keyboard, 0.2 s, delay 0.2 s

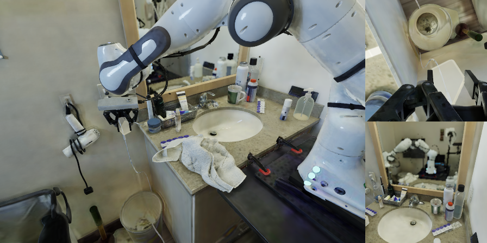R -265 425 649, -4 100 2, -98 -3 -21, 45. Camera 523, -1 52 85, 100 3 0

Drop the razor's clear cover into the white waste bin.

> x20
